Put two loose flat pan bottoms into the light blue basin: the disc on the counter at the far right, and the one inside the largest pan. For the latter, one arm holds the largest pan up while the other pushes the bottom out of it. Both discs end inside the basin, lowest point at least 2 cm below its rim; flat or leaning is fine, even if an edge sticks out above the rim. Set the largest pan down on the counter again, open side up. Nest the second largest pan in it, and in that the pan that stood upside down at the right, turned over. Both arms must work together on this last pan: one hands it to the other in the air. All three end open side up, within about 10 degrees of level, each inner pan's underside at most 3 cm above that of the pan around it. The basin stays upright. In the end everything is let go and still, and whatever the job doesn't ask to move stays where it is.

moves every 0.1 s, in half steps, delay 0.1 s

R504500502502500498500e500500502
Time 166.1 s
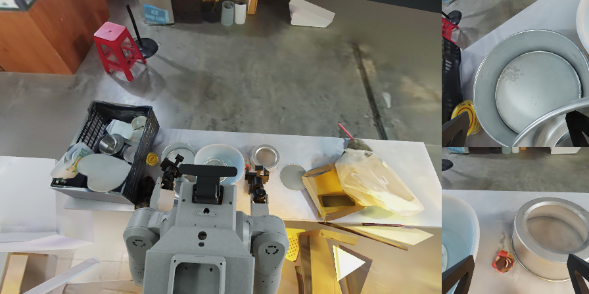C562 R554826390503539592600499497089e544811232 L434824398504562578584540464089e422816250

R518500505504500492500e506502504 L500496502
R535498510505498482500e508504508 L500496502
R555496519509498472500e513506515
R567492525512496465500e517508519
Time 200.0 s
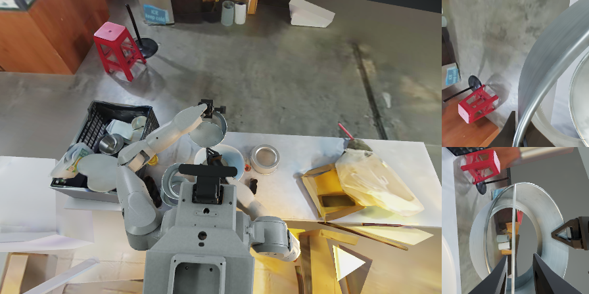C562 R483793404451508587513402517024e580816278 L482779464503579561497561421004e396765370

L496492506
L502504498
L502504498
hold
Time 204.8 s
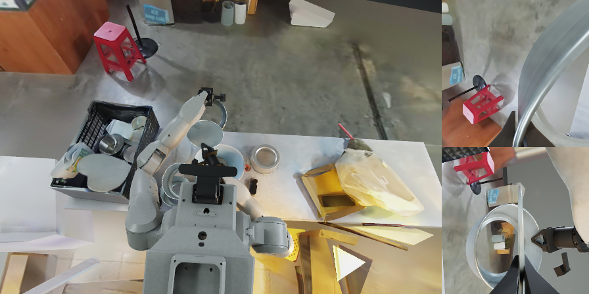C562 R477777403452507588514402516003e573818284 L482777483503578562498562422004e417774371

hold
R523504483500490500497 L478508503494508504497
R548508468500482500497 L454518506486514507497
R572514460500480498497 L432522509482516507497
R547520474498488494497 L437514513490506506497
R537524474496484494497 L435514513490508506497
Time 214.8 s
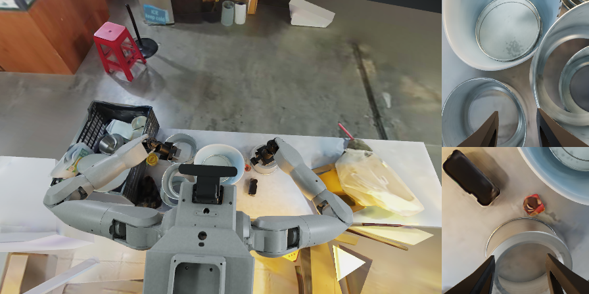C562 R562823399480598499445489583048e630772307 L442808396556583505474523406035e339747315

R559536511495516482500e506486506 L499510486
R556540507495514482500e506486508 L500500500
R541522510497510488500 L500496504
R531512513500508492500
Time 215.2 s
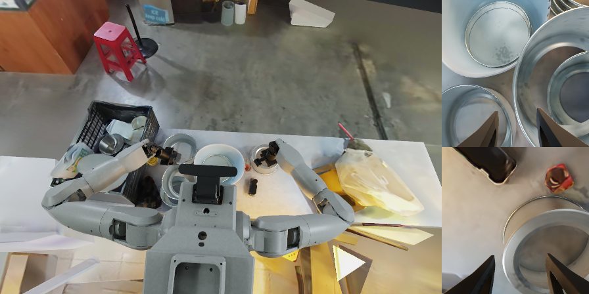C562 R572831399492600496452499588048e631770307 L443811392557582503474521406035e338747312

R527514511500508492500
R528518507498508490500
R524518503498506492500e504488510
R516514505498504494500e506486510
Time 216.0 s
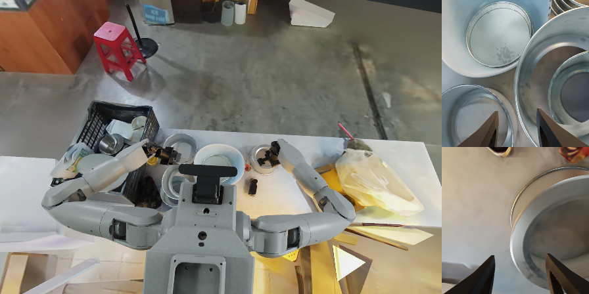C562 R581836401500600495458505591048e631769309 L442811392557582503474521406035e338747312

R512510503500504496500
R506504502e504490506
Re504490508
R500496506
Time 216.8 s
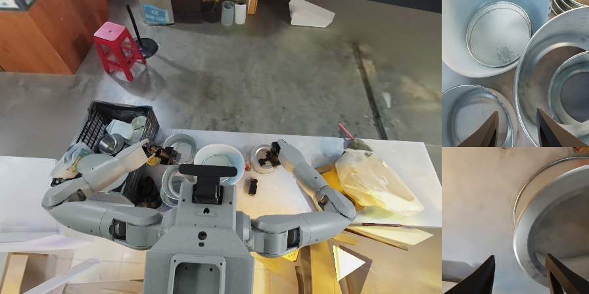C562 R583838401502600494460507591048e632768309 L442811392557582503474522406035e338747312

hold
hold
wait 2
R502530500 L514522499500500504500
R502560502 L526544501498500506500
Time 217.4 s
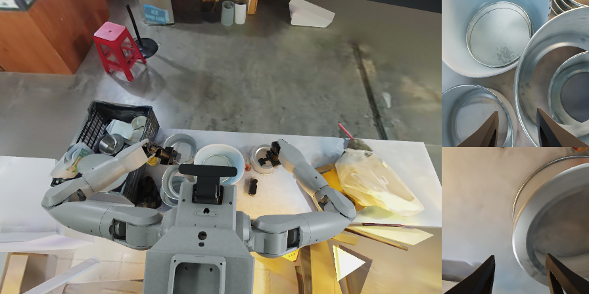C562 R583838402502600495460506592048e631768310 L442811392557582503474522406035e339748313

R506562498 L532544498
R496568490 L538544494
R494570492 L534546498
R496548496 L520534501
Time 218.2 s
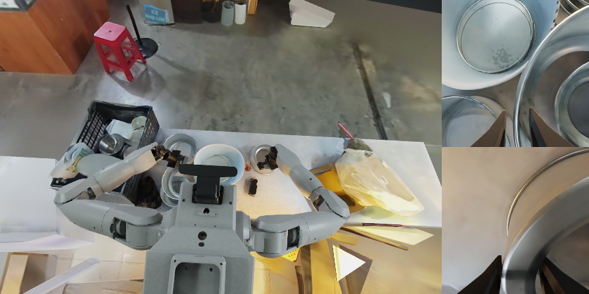C562 R583854402502600494461506592033e628773310 L450822393555583502474520406013e343757317

R500502498500500500470
R502500498500500500470
R500498502500500500470
R500480502 L500486498
R498462500 L500474498
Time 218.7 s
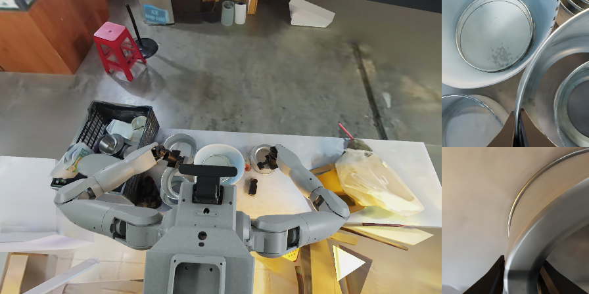C562 R583853402502600494461506592030e628773310 L449822393554584502474520406005e343756317

R498430500 L502450500
R504406506504500500490 L498432506
R507390512514500499490 L498424508
R507386512522500499490 L498428506
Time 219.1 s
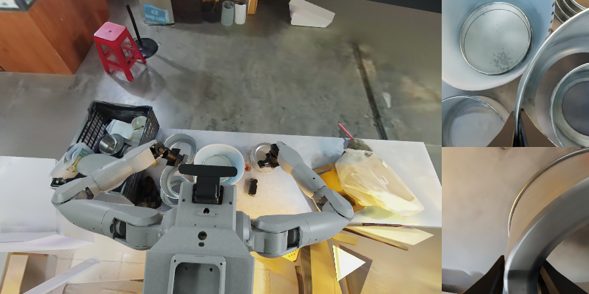C562 R582841401502600495460506591030e631769309 L450813392554584502473519406005e342754317

R506416502518500499490 L498454502
R506448498512500499490 L498476502
R506468500508502500490 L498490502e500504496
R500476500506502500490 L500492500e500506496
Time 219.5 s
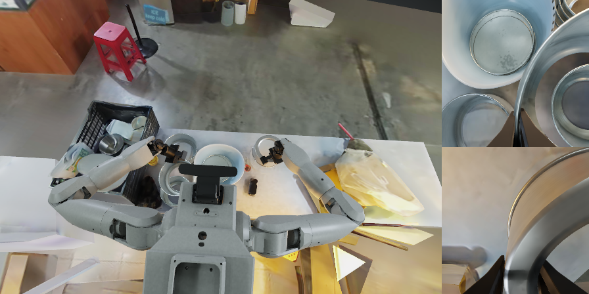C562 R584826402503600505460496592030e636761305 L449805393554584502473520406005e341751317

R498476500 L502494500
R502482500504500500490 L502500496
R504486502 L502498496
R502486504504500500490
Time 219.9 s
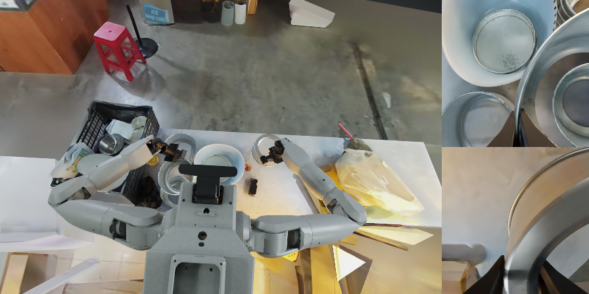C562 R583822401503600508460494591030e637759305 L449804393554584503474521406005e341751317

R500484504506500500490
R500480502506502500490
R502484502
R502492502
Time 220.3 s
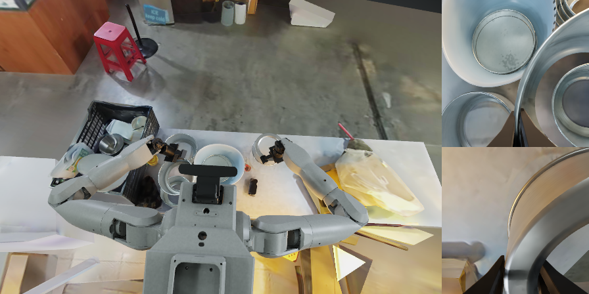C562 R583820402503599510460492591030e638758304 L449804393554584503474521406005e341751317

hold
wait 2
R488490503500500508490 L497508528498500502496
R476484503501500516490 L493514558494500502496
R472480505503498518490 L494516584496498504496
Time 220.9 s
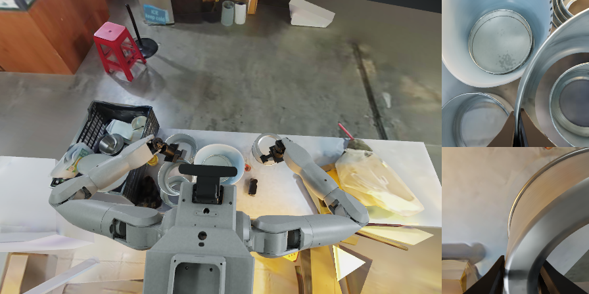C562 R581818402499599510461490592030e638758304 L448805394553585500473517405005e342752318

R482488501501498512490 L499506566
R482492497499498512490 L499504560498500502496
R474490499499498516490 L497510564494502502496
R470486501501500520490 L490512585494498504496
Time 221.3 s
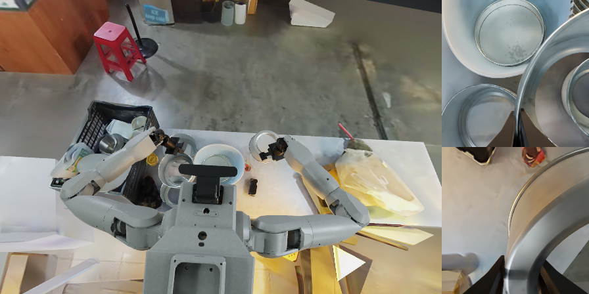C562 R577814403489599511462485591030e639757304 L447808406551586497473513405005e348757326

R480490501501500514490 L501504564
R482492499499498512490 L503504558498502502496
R476490499499498516490 L497510564494502504496
R470484501499498518490 L492514584494498506496e553528556
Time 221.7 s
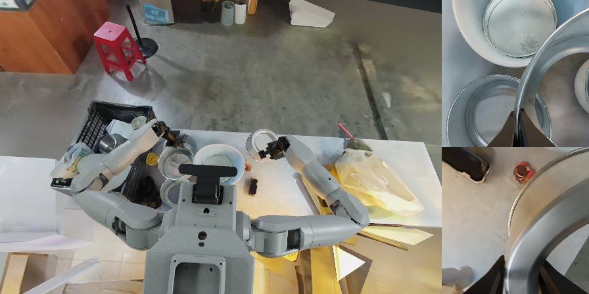C562 R572812403478597511464482591030e639757303 L446811418549587493472508404005e354761335

R480490503501500512490 L501504562e542522540
R478492501501500514490 L505504558498500500496
R472490501501500518490 L499510564494502502496
R468490500499498520490 L488512585494498506496
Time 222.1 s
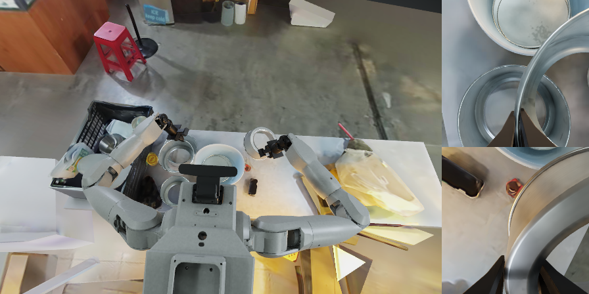C562 R568808404468594511466478591030e639757303 L444814429546588489472503404005e362765343

R478494499499498512490 L501502564
R474494501499498514490 L505500560498500502496
R470492501499498518490 L497508566494502504496
R466490502501500520490 L490514583494500504496
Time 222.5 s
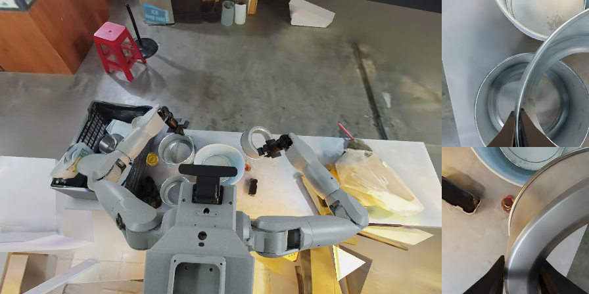C562 R563806403459590510467475591030e638758303 L443816442544589486472499404005e371765352

R476496501501500514490e492520496 L501504560496500502496
R470496499499498516490e488526499 L505514552496500502496
R456496498499498522490 L501530554496500504496e554486547
R458498498499498520490 L496532550e548484542
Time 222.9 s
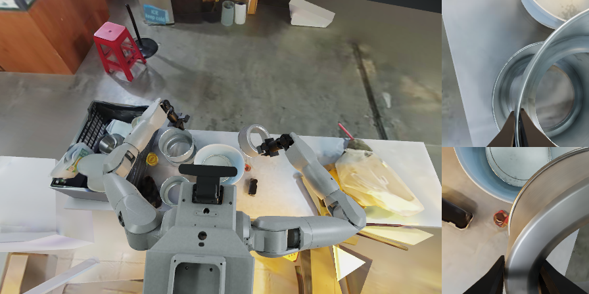C562 R557804404448585511471471591030e637762303 L441820453542589482472494404005e381765361

R462496500499498520490 L503540526
R458494502499498522490 L507550514
R460494504499500522490 L500560506
R452496502499500524490 L500570498
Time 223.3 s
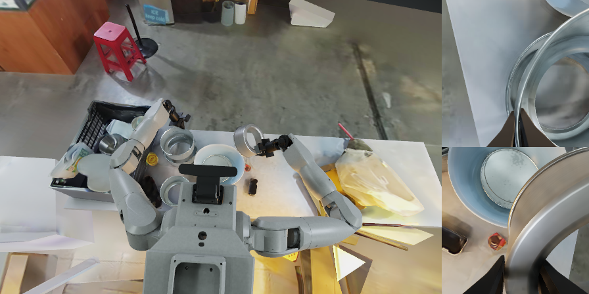C562 R550803404437577509474468591030e635766303 L441829459542589483473495404005e388765365

R444496503499498528490 L502578494
R436496503500498532490 L502572498
R432500499500498532490 L502564500
R434500501500498532490e460558498 L502536498498500500514
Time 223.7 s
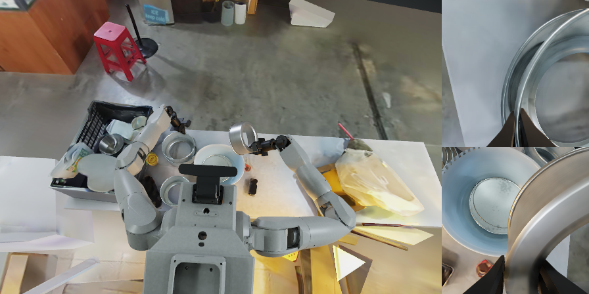C562 R540801405424564509480464591030e631772304 L441843458541589482473494404005e393769365

R434498501500498534490e456562500 L502512496498500500507
R430498501498498534490 L502482500500502500505
R432502499498498532490 L498468502
R432498501498498532490 L494460504
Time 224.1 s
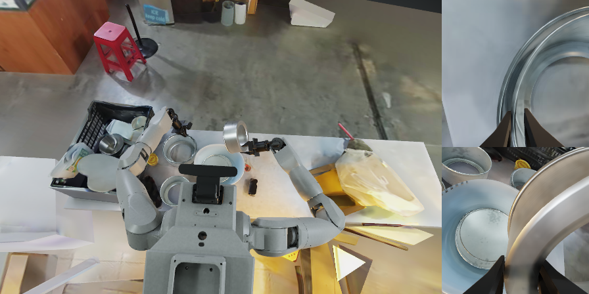C562 R528800406412547508487461591030e623782304 L442845456541589480471492405012e394771365

R432494501500500534490 L490458506
R440496501499500530490 L490444502504498494525
R448496501499498526490 L494430498505498488525
R456496500499498522490 L492428496505498486515
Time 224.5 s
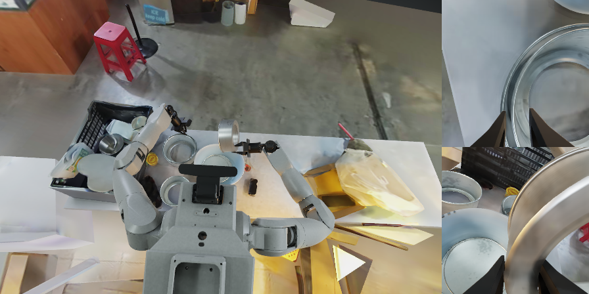C562 R516799406404528507495460591030e615790305 L443835456544588481471494404028e390768364

R456496500499500524490e454542496 L491442474505500484500
R456496502499500524490e450542496 L500452454505500480500e428492453
R452496498499498524490 L501466442505500480500e427496445
R452500496499498522490 L493474438505498482500
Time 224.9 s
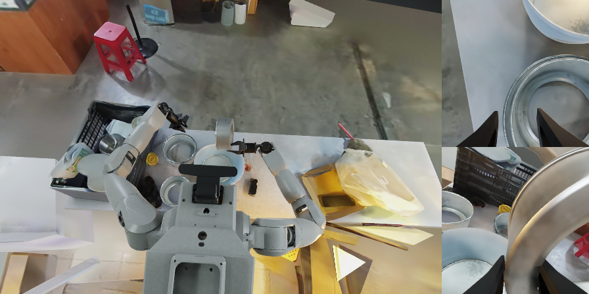C562 R509798408401514507501460591030e607797305 L446821452557581485471503404036e379766358

R456496500499500522490 L499472436505498482500
R456494502499500524490 L503468434505500480500
R454496500499498524490 L505470436505500480500
R454494500499500524490 L505468436505500478500
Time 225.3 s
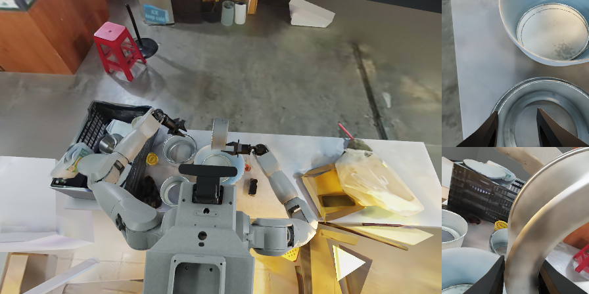C562 R501797408400501506505461592030e600802305 L448814440568572488473511404036e367766347

R454494500499500524490 L503470436505500480500
R454496498499498524490 L505470436505500480500
R454496500499498522490 L509468437507500478500
R456496500501500522490 L509468439507500478500
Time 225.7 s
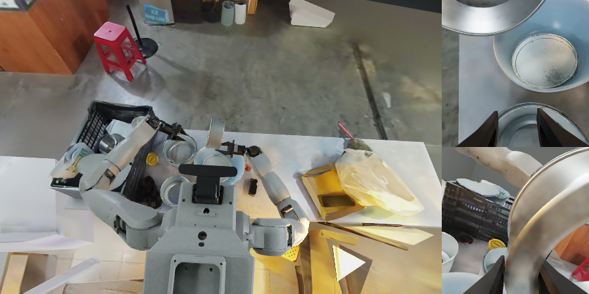C562 R493796409401486506511462592030e591807306 L451805428580560491475519405036e358766336

R454492498501500524490e438530497 L513468441505500480500e471504447
R456494500499500524490e436528497 L517468445505500480500e478506451
R458496498499498522490 L524472451505500480500
R470498495499498514490 L514492463501502488500
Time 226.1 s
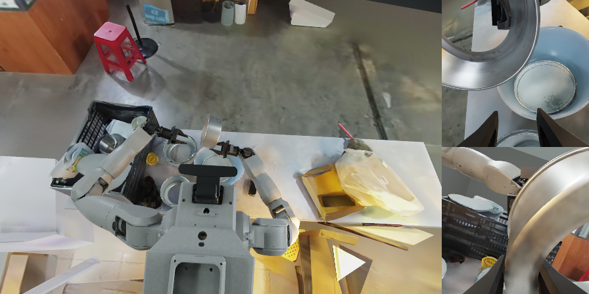C562 R485795409404472506516464592030e581811306 L455796418588546494479528406036e353766327

R486498497500500506490 L509492476502500490500
R496498496 L509484482504498490500
L511480481504498490500
R502496500 L507488484504500492500
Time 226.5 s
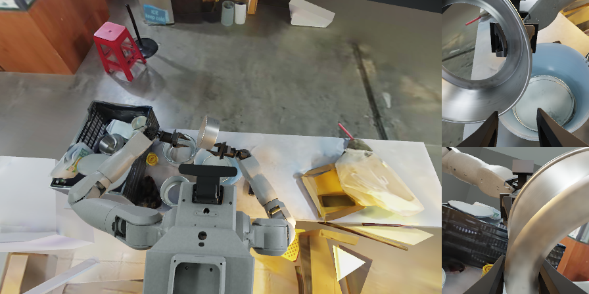C562 R482796408405469505516466593030e577813306 L458793412592539494481530407036e351766323

L505494488502500494500
L504494490502500496500
L506492492502500496500
L504492494502498494500
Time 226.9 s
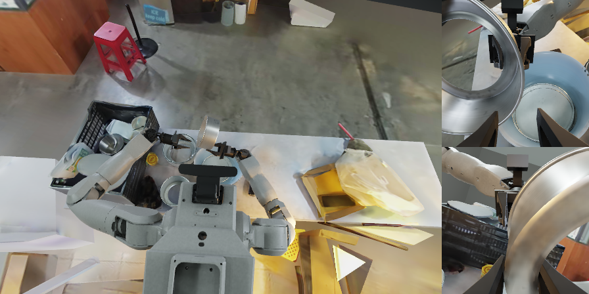C562 R482796408405468505517465592030e577813306 L460791409594535494482532407036e350766322

L504492492502498494500
L502496492
hold
hold
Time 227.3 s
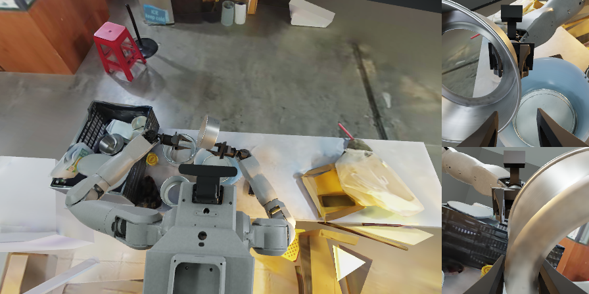C562 R482796408405468505517465592030e577813306 L461790408595532494483533407036e349766320

L496500504
L498502502
L498502502
hold
hold
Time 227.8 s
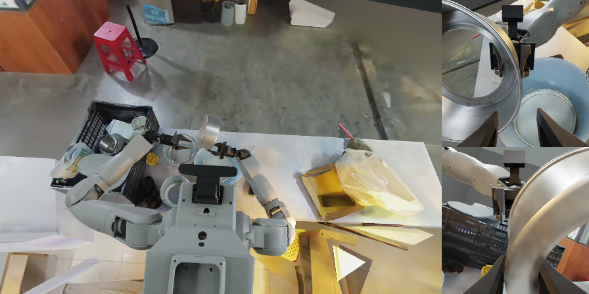C562 R482796408405468505517465592030e577813306 L461789408595532495484533407036e349766320

hold
L518504495502502502500
L534508490500502504500
L541506486
L539504486500502502500
L530504493
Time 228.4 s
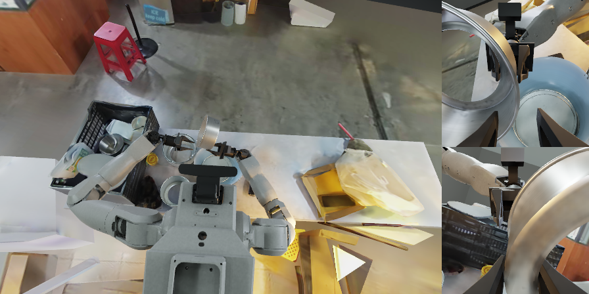C562 R482796408405468505517465592030e577813306 L465791406594534494483533407036e350767321

L524504499
L522502499
L522504497
L520504497
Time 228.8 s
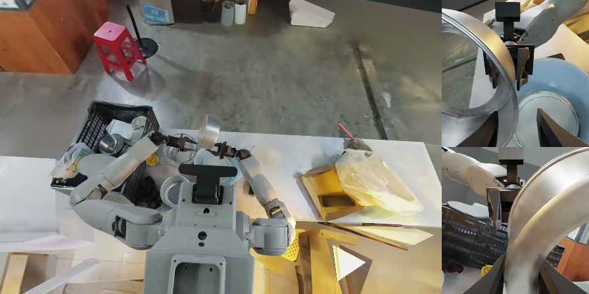C562 R482796408405468505517465592030e577813306 L469792406594535495482534408036e352769322

L520504499
L520504499
L514502499
L508500500
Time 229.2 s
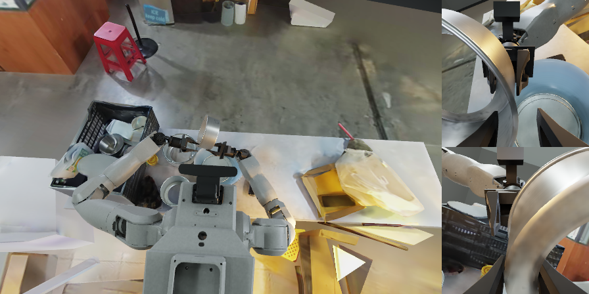C562 R482796408405468505517465592030e577813306 L471793406594534494482534408036e353770323

L504498500500500500465
L504498500500500500465
L504500500500500500479
L504500498
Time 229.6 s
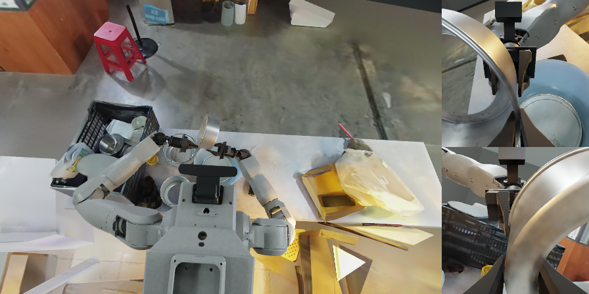C562 R482796408405468505517465592030e577813306 L472793406594534495483534408004e353770323

L502500498
L502500498
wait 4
R500500500500500500518
R500500500500500500518
R500500500500500500517
R500502496 L500496502
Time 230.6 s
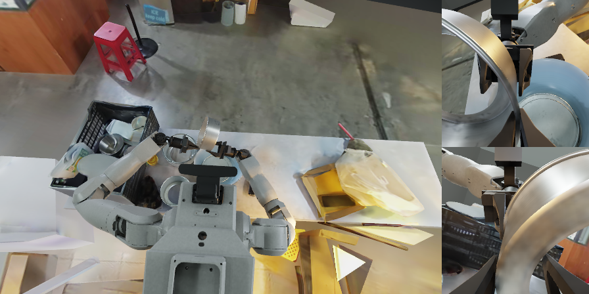C562 R482795408406467506518465592045e577813306 L472794405593536494482532407004e354771323

R500504498 L498494504
L498496504
L498496504
R526510495 L476490505
